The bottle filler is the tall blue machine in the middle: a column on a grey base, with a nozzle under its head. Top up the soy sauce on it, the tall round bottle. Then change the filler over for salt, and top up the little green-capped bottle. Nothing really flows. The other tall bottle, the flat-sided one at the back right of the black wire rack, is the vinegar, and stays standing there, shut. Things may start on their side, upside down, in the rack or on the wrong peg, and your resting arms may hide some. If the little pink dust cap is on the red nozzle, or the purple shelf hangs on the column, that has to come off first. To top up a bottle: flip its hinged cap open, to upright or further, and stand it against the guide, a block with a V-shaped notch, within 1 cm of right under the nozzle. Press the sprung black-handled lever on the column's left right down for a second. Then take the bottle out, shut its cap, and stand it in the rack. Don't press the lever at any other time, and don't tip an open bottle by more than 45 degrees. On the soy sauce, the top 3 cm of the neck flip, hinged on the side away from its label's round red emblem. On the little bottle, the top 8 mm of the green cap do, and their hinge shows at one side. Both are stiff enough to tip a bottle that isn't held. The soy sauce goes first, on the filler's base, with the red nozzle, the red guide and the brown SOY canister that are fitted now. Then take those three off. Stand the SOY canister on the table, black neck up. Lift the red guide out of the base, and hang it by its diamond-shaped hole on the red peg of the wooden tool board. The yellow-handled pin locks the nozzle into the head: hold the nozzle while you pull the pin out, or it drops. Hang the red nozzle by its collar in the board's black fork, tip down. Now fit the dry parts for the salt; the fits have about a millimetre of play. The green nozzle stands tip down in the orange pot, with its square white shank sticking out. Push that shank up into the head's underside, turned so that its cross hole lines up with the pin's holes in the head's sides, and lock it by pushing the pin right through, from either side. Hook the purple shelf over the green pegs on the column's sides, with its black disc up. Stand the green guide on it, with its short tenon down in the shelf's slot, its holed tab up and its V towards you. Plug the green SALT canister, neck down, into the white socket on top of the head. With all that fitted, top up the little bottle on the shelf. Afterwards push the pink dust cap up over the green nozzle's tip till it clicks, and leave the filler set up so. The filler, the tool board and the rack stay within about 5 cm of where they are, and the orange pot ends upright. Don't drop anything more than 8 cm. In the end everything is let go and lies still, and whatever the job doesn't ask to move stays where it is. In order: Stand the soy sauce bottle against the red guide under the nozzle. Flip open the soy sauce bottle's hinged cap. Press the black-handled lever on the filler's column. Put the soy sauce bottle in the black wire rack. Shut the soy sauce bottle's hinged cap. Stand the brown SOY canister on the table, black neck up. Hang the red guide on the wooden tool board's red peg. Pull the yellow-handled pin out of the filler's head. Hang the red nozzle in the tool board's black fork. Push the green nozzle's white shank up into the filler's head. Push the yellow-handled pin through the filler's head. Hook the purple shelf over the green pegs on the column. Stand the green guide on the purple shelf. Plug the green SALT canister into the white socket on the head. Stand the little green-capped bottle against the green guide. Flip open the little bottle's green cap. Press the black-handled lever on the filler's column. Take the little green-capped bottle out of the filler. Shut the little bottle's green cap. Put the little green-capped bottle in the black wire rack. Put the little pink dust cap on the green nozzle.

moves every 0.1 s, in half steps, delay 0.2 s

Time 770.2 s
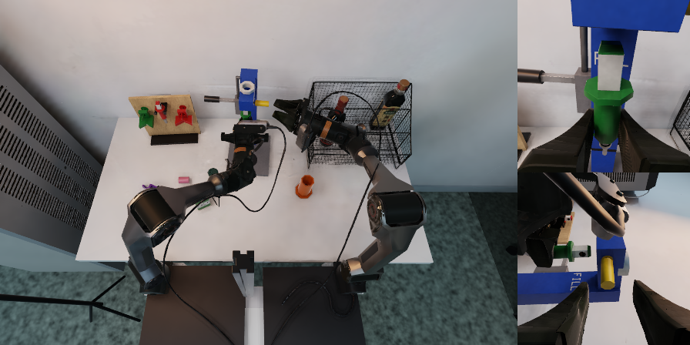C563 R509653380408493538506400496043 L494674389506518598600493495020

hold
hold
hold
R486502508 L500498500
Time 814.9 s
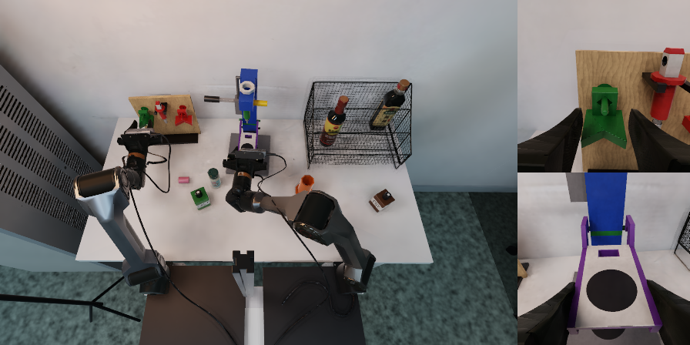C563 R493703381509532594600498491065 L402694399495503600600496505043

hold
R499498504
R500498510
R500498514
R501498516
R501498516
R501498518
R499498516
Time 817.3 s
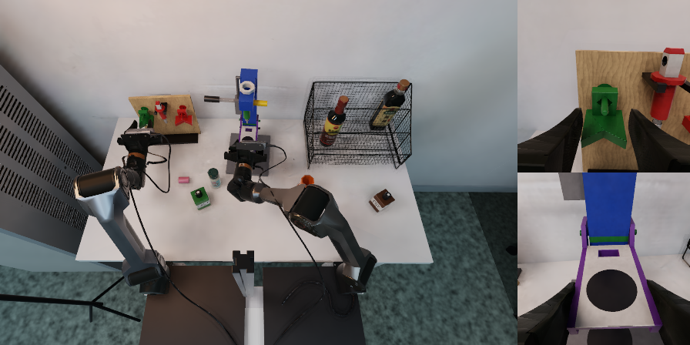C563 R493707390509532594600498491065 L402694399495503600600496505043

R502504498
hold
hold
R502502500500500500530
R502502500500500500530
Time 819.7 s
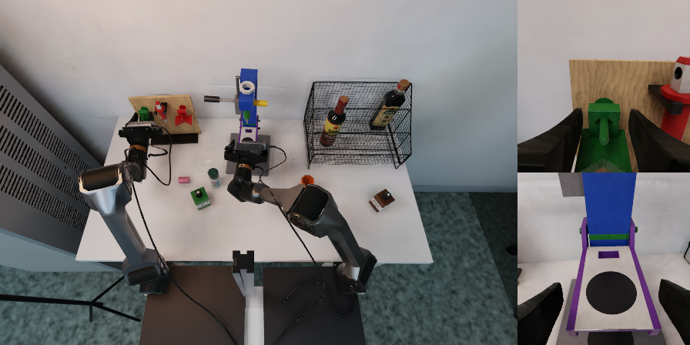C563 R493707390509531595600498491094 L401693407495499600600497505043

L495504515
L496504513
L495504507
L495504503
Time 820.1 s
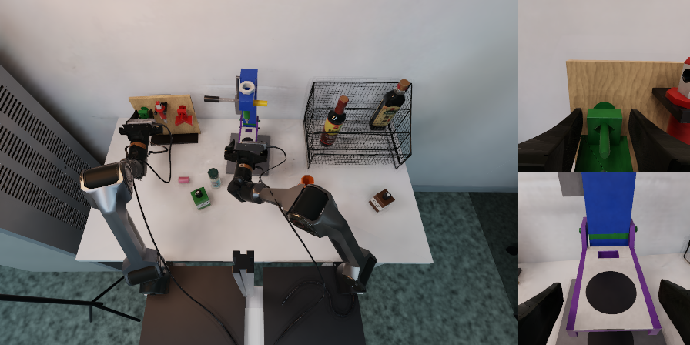C563 R494707390509531595600499491094 L401693410495499600600497505043

L496504501
L496504501
L496504499
hold
hold
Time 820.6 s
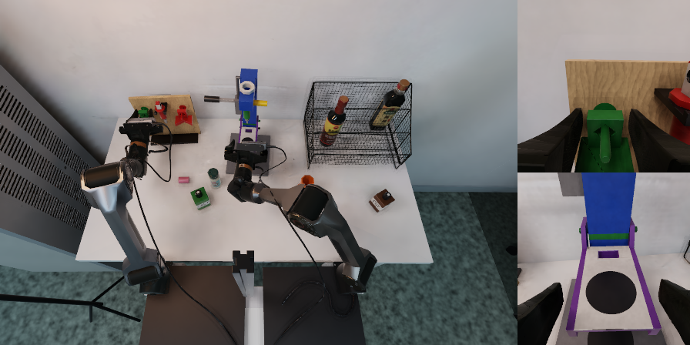C563 R494707390509531595600499491094 L401694410495500600600497505043

hold
hold
hold
L500500500500500500474
L500500500500500500474
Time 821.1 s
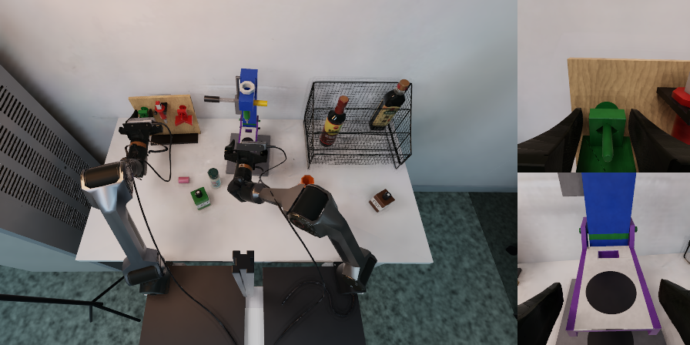C563 R494707390509531595600499491094 L400694410494500600600497506043

L502500500500500500486
L500500500500500500487
L500500500502500500487
hold
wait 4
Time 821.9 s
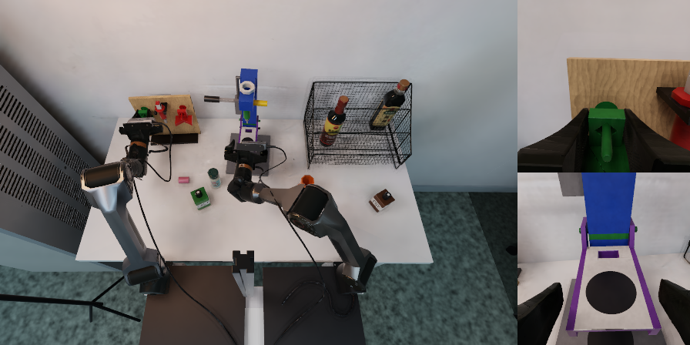C563 R494707390509531595600499491094 L400694410494500600600497506030

hold
hold
hold
L501496494
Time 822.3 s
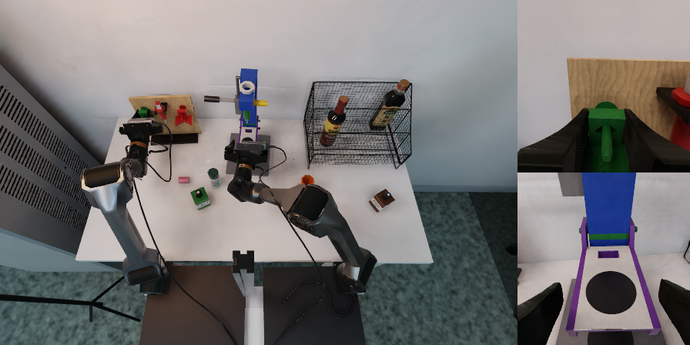C563 R494707390509531595600499491094 L400694410494499600600496506030

L500494488
L500496488
L501496484
L503496480
L503496480
L504496478
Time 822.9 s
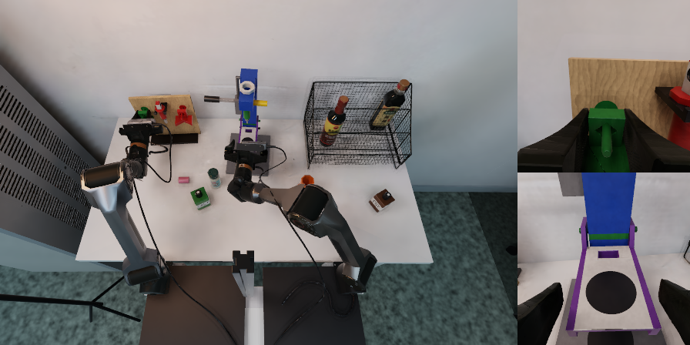C563 R494707390509531595600499491094 L401694409494499600600496506030

L504496478
L504496478
L506496479
L506496477
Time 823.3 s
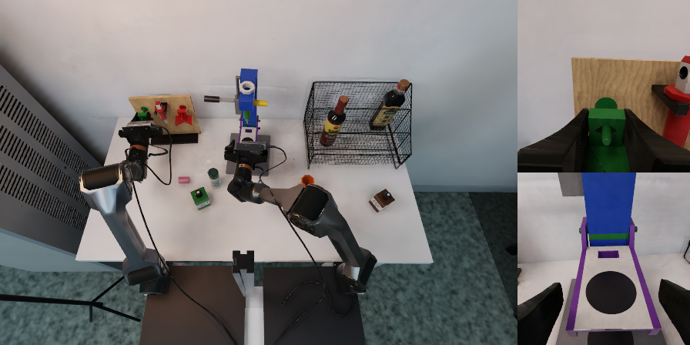C563 R494707390509531595600499491094 L401693406494499600600496506030

L506496479
L506496479
L506496479
L506496479
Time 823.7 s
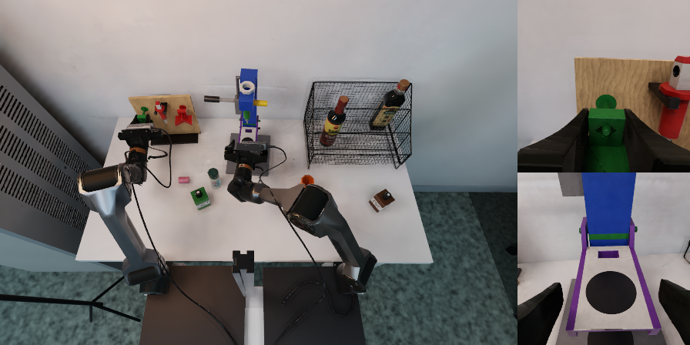C563 R494707390509531595600499491094 L401693404494499600600496506030

L504496476496502501490
L504494476
L504494478
L503492480
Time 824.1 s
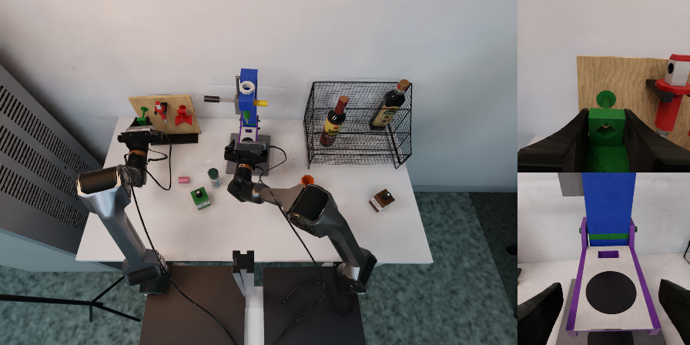C563 R494707390509531595600499491094 L401694400493500600600495507030

L503490480
L503488480498502502490
L502484486
L502484490
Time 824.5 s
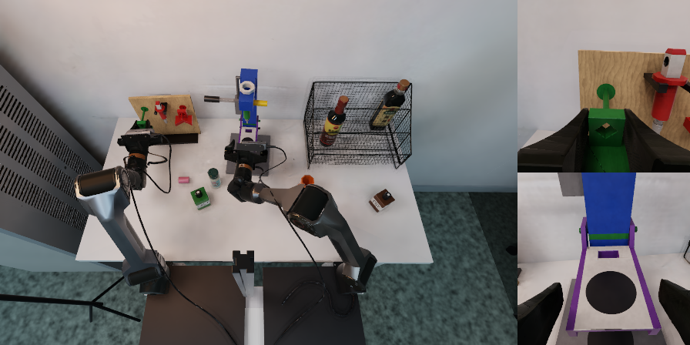C563 R494707390509531595600499491094 L402694398493502600600495507030

L501488494
L501492494
L501492494
L501490496
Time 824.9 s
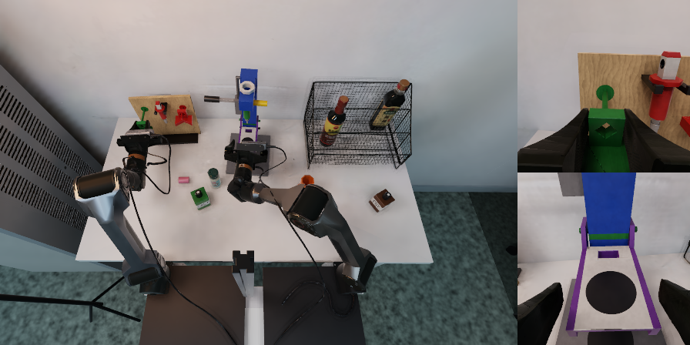C563 R494707390509531595600499491094 L402693397494502600600496506030

L501492496
L500494498
hold
hold
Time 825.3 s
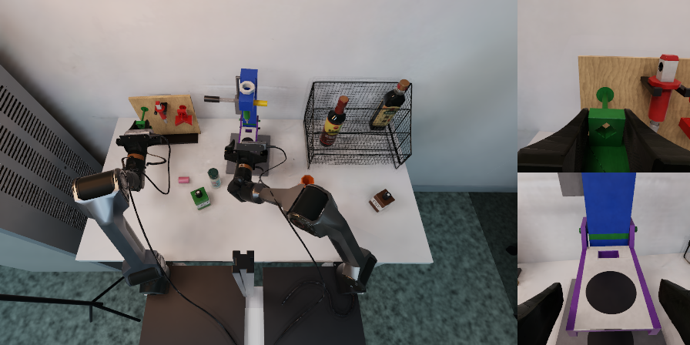C563 R494707390509531595600499491094 L402692397494502600600496506030

hold
hold
R499490471
R498482443
R497480445
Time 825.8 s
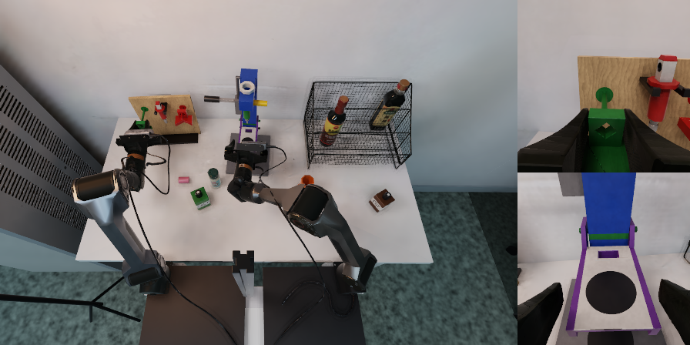C563 R494708388509532594600498491094 L402692397495502600600496505030

R496472440502498498500
R497470437
R505470448506486487500
R507470463512476480500
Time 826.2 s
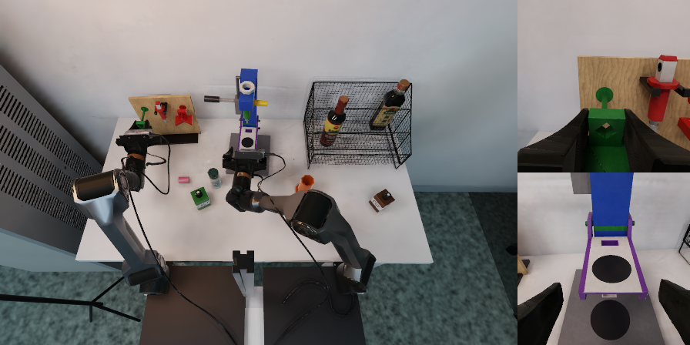C563 R493705380508532595600497493094 L402692397495502600600496505030

R510470477515466472500
R510464488517462471500
R508464489517464474500 L530498493
R508468491514468476500 L557496486498500502490
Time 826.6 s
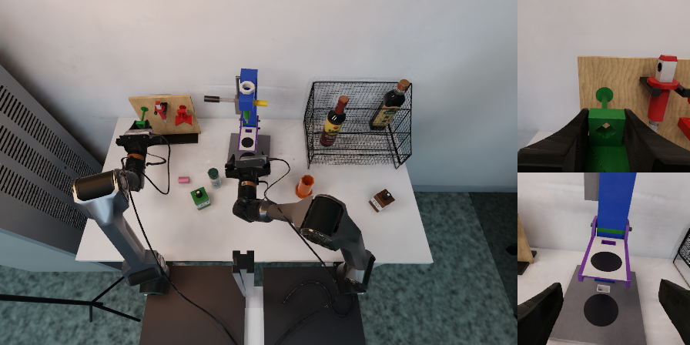C563 R494701374498526597599484507094 L402692397495502600600496505030

R505476495511476482500 L562494484
R503480496509480485500 L571494490499502504490
R503482496506484487500 L574494495
R505484495506484487500 L582494498500502502490
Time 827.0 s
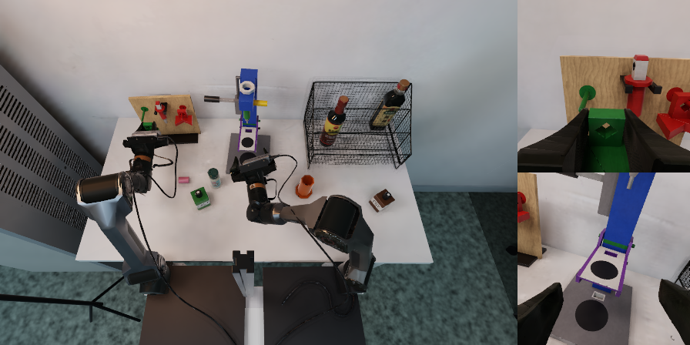C563 R495697372486520597594473519094 L411691395496503600600497504030

R503488496506488491500 L561494498
R502490498505490493500 L561494500498502502490
R500490498503490492500 L569494502
R502488498503490492500 L581494504498502502490
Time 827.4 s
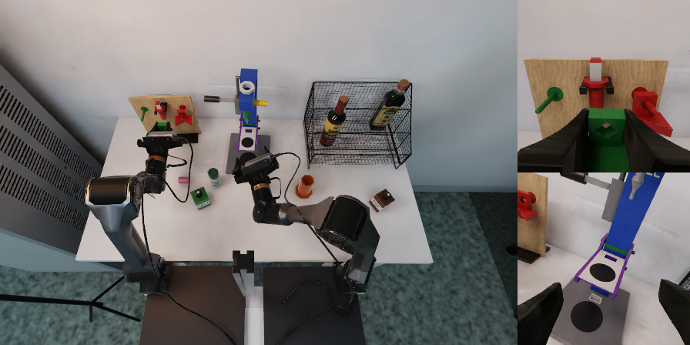C563 R496695371481518596592468524094 L423690394498503600600498502030

R502488498503492494500 L562496505
R505488497506490491500 L562492507500502502490
R507486495508486487500 L569486510502502500490
R509482493509484483500 L581484510502504500490
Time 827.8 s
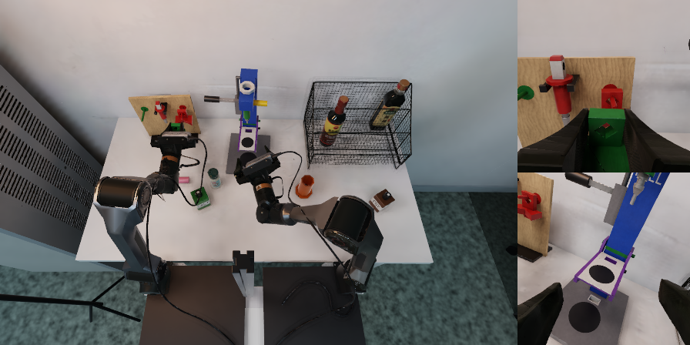C563 R497694371478517596590465527094 L434691394500505600600498500030

R505484497506486487500 L563486509
R507482495509484485500 L564488507
R510480492511482484500 L572490508500502502490
R514478488514478480500 L583490510500502502490
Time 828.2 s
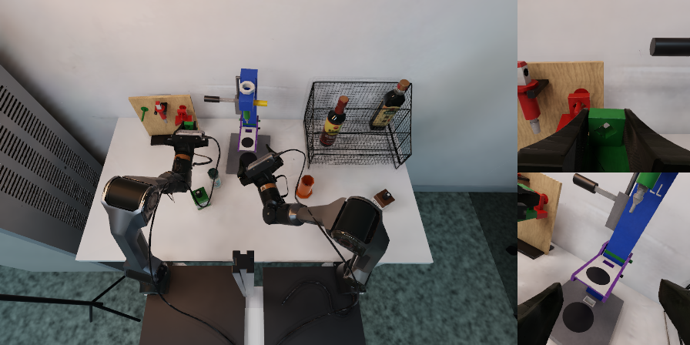C563 R498691370471515595584457532094 L447688395503504600600498497030

R508482491511482484500 L566496507
R508482491511482482500 L566502507498502502490
R510480490512482480500 L574504507496502499490
R514476488514480478500 L584502508496504499490
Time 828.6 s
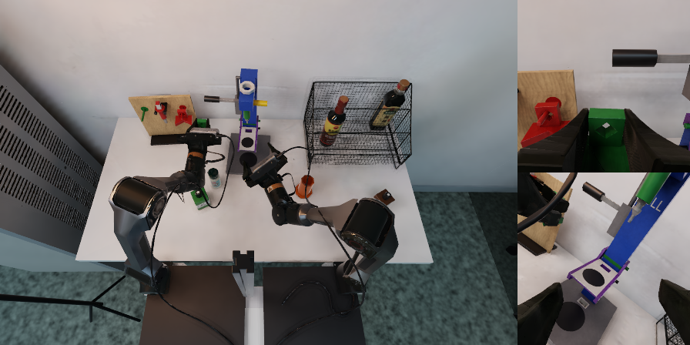C563 R500689368464512593577449537094 L457686395505504600600499495030

R510482492511484484500 L568504508
R510482490513484482486 L568506506
R512480488516484480486 L576506507496502501490
R517476487518482477492 L584506507
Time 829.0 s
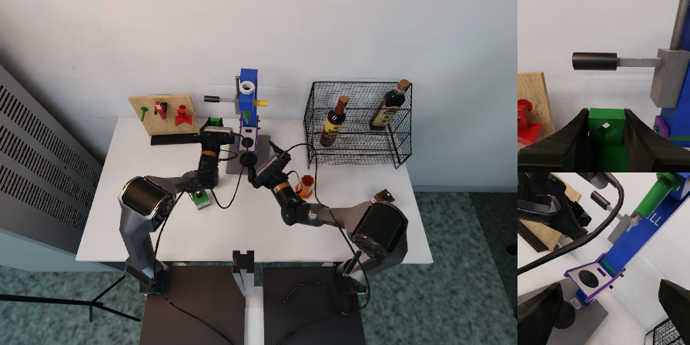C563 R502686366456510589568438540084 L470685396507505600600498493030

R519472483521478473500 L592508508494504501490
R522470479524476470500 L594512508492504501490
R515478482521482475500 L572514508492502501490
R516478480523482474500 L563518509490500500490
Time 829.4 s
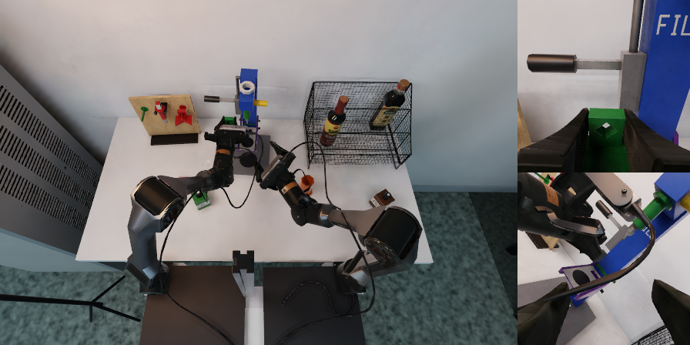C563 R505682364449507586556427539080 L482685397508506599600497492030

R520474479526480470500 L559522512490498500490
R525468476530478467500 L548522514488498500490
R525466474533478463500 L538524513488498500490
R525468472535480463500 L523520508492498501490
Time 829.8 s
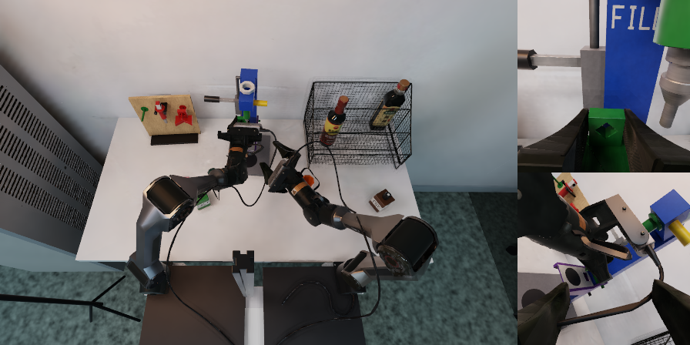C563 R508677360440503580539414532080 L492686399508511599600495493030

R525468472537482464500 L513514504
R516480478525488474500 L510512502
R513484482522490477500 L510510502
R515484484520492479500 L512508500
